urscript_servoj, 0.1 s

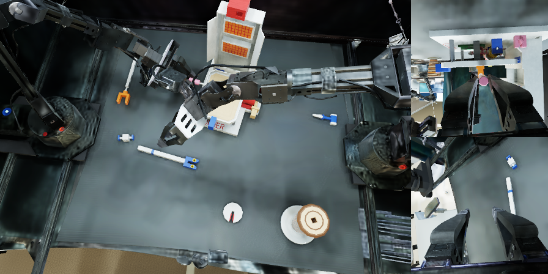R joints -1 21 -6 33 32 7, -67 133 178, -28 70 -66, 79 -22 -57, 37. L joints 48 8 46 -93 48 -43, 157 94 92, -21 -84 -50, 97 -24 0, 13. Camera -305 21 802, 38 2 -93, 9 -100 1
servoj([-0.0175, 0.3622, -0.1022, 0.5686, 0.5521, 0.1215]) # right
rq_move(114) # right
servoj([0.8340, 0.1442, 0.8009, -1.6315, 0.8394, -0.7471]) # left
rq_move(204) # left

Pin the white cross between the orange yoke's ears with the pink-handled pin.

servoj([-0.0192, 0.4263, -0.1552, 0.5047, 0.5297, 0.0107]) # right
rq_move(112) # right
rq_move(255) # left
